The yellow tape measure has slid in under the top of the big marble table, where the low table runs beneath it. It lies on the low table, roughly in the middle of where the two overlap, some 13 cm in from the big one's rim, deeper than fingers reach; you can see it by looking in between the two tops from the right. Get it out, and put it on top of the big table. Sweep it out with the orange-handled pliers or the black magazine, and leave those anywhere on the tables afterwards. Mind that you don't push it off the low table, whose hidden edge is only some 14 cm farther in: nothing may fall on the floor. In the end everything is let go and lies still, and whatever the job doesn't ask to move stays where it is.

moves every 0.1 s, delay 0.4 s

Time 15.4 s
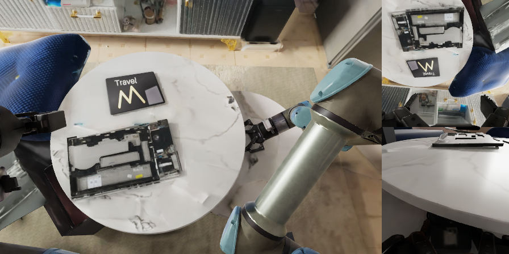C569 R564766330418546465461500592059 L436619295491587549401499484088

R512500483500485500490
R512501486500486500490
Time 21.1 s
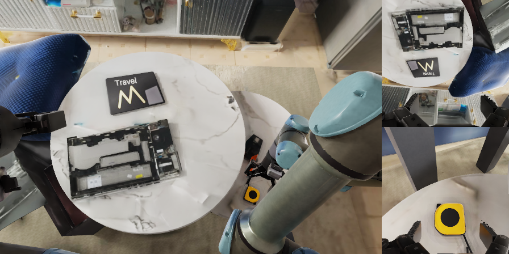C569 R580759285477582448409500541083 L436619295491587549401499484088

R497510492
R498505496500499501472
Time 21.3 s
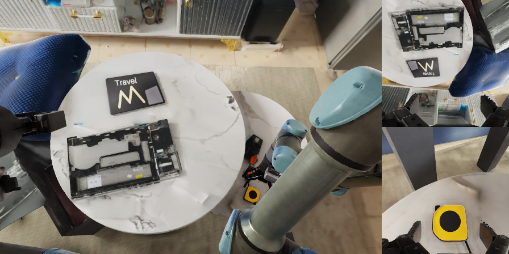C569 R578764282477582448409500541083 L436619295491587549401499484088

R499502498499499501472
R500499500499500500460
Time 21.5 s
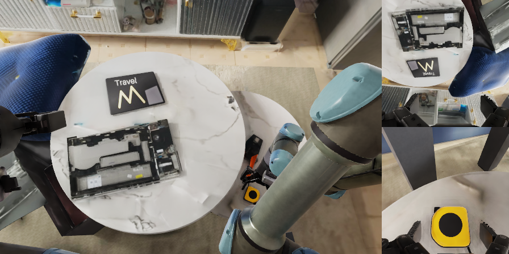C569 R578766281477582448409500541083 L436619295491587549401499484088

R500499500500500500472
R500499500500500500460
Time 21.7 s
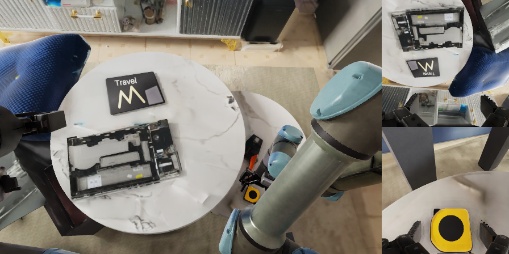C569 R577767280477582448409500541083 L436619295491587549401499484088

R500499500500500500460
R500500501500501500460
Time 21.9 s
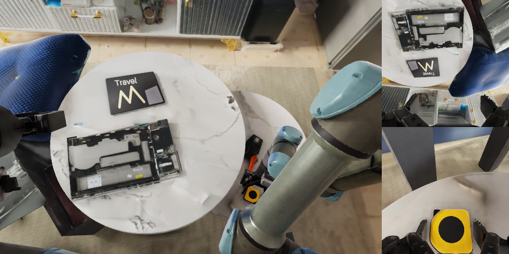C569 R577767280477582447409500540055 L436619295491587549401499484088

R500500500500500500460
hold
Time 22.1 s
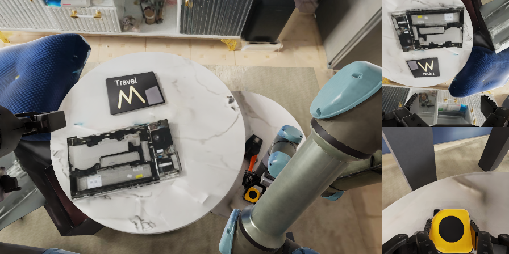C569 R577767280477582448408500540052 L436619295491587549401499484088

hold
hold
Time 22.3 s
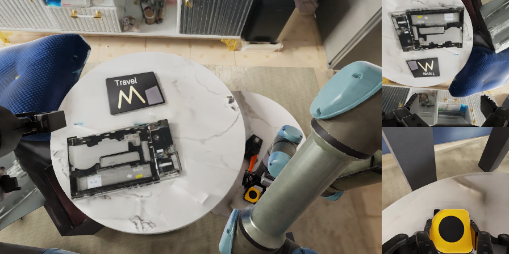C569 R577767280477582448409500541052 L436619295491587549401499484088

hold
R500495500
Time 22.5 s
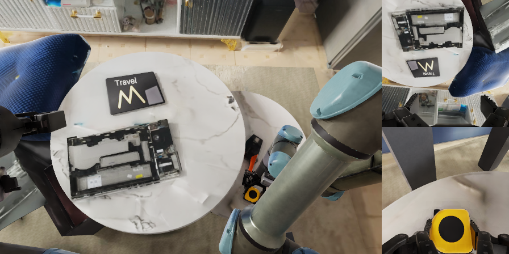C569 R577767280477582447409500541052 L436619295491587549401499484088

R500490500
R500475501
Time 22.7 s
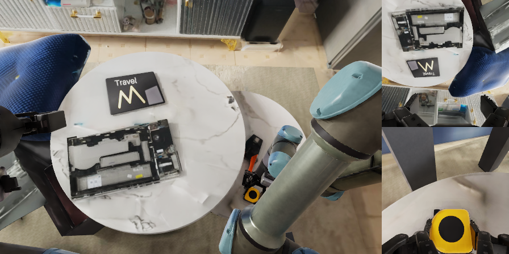C569 R577767280477582447409500541052 L436619295491587549401499484088

R500464500
R500448501
R499441500
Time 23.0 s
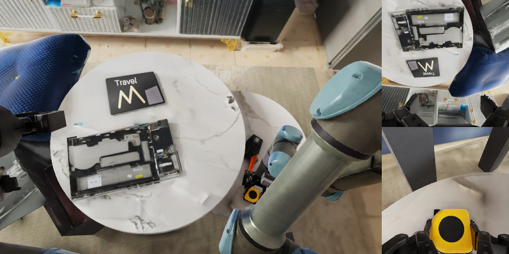C569 R577765280477582447409500541052 L436619295491587549401499484088

R483445510
R468456520
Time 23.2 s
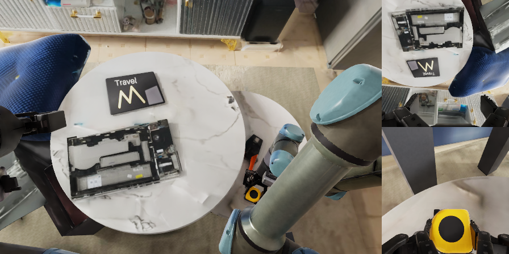C569 R577760280477582447409500540052 L436619295491587549401499484088

R450477530
R445490533
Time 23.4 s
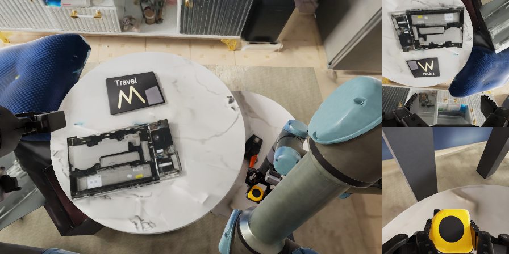C569 R577752280476582447409500540052 L436619295491587549401499484088

R440500535
R441500535
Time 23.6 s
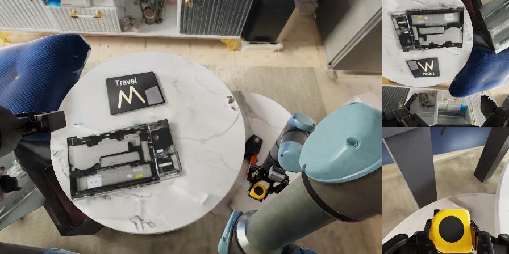C569 R574742282477582447409500541052 L436619295491587549401499484088

R448501530
R455502526
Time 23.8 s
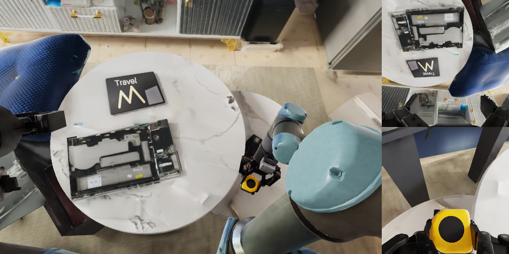C569 R562738289477582447409500540052 L436619295491587549401499484088

R470510517
R479517512
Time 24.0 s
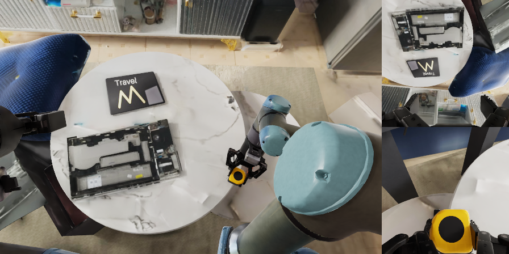C569 R551738296477582448409500541052 L436619295491587549401499484088

R491520504
R496517503
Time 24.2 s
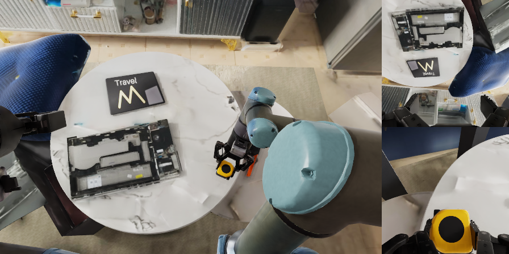C569 R545738299477582448409500540052 L436619295491587549401499484088

R500512500
R500509499
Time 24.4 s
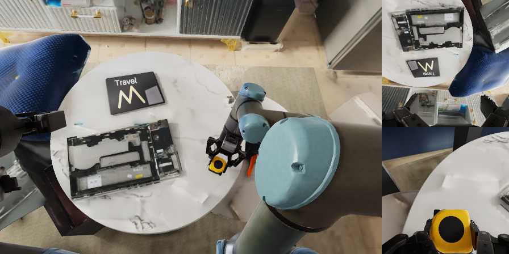C569 R539740303477582447409500540052 L436619295491587549401499484088

R500505499
R500502499
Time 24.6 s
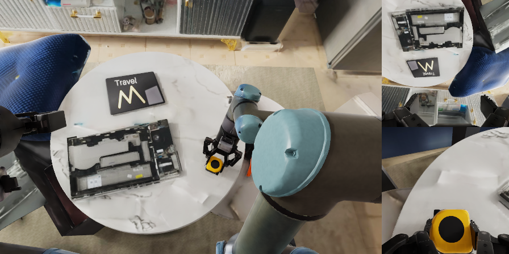C569 R538744304477582448409500540052 L436619295491587549401499484088

hold
hold
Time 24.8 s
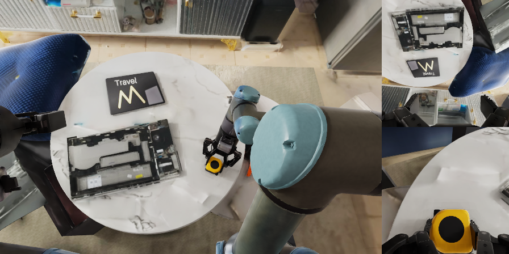C569 R538746304477582448409500540052 L436619295491587549401499484088

hold
R500500500500500500532
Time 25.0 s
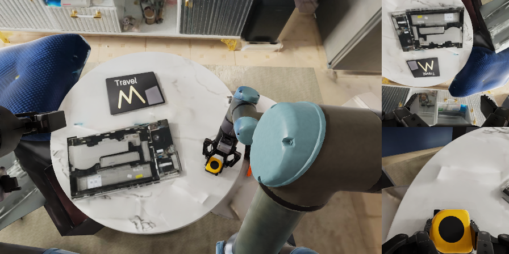C569 R538746304477582448409500540052 L436619295491587549401499484088

R500501500500500500532
R500500500500500500532
R500500500500500500525
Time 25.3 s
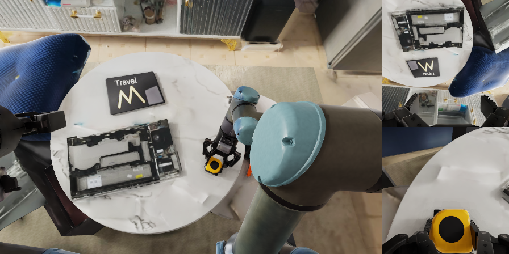C569 R538746303477582447409500540052 L436619295491587549401499484088

R501495503500500500512
R503490506
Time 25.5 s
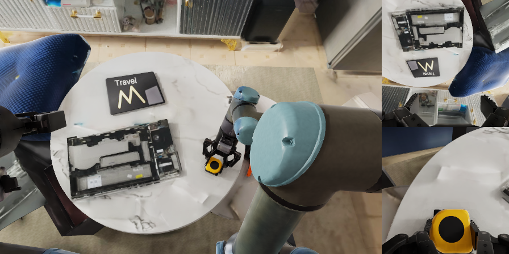C569 R538746303477582447409500540058 L436619295491587549401499484088

R507476516
R510467522
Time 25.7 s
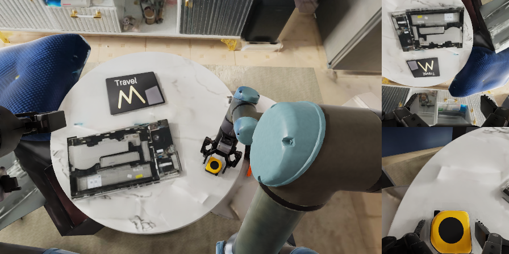C569 R538746303477582447409500540084 L436619295491587549401499484088

R512459528
R512460527
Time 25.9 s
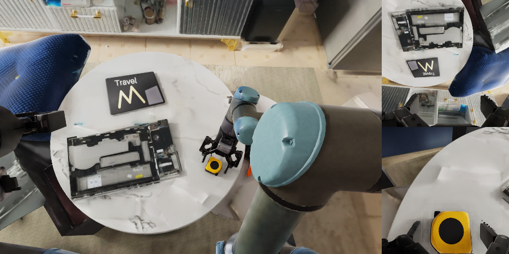C569 R538745304477582447409500541084 L436619295491587549401499484088

R509469521
R506479514
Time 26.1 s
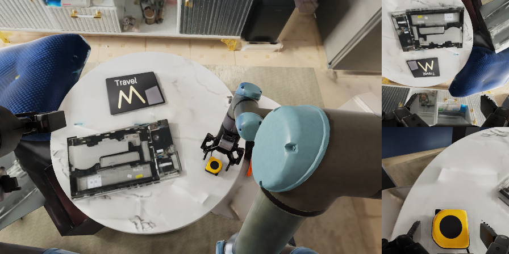C569 R539740308477582447409500541084 L436619295491587549401499484088

R503491506
R502496503
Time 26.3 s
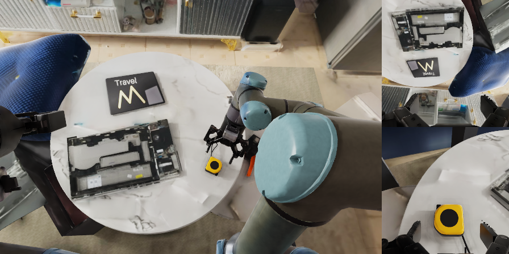C569 R542732312477582447409500541084 L436619295491587549401499484088

hold
hold
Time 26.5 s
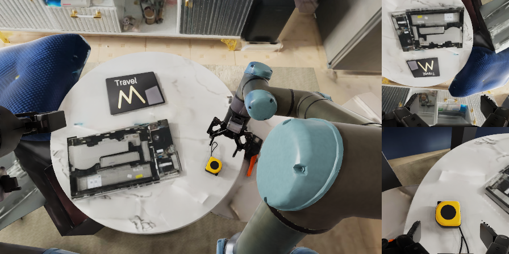C569 R543729315477582447409500541084 L436619295491587549401499484088

hold
hold
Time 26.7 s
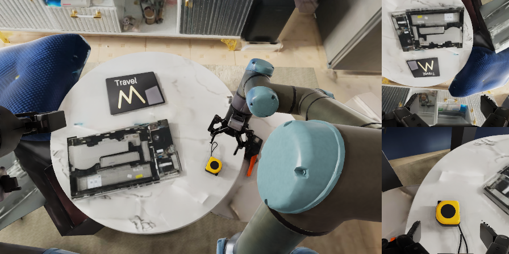C569 R543727316477582447409500541084 L436619295491587549401499484088

hold
hold
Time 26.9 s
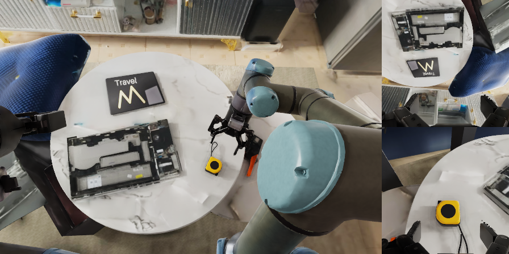C569 R543727316477582447409500541084 L436619295491587549401499484088

hold
hold
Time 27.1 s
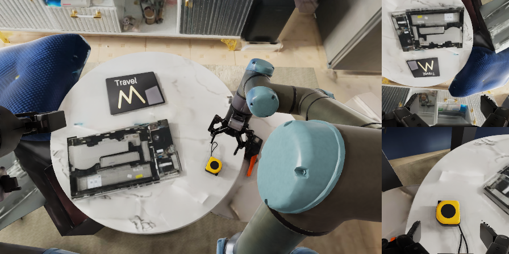C569 R543727316477582447409500540084 L436619295491587549401499484088

hold
hold
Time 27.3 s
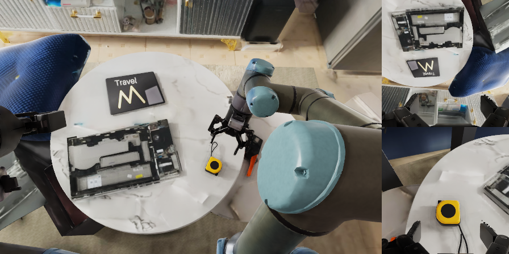C569 R543727316477582447409500540084 L436619295491587549401499484088

hold
hold
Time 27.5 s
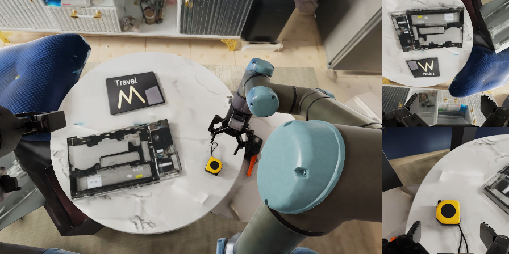C569 R543727316477582447409500540084 L436619295491587549401499484088

hold
hold
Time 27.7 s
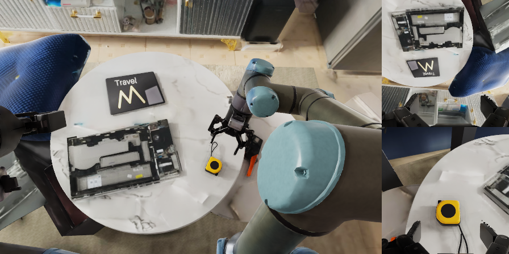C569 R543727316477582447409500540084 L436619295491587549401499484088

done
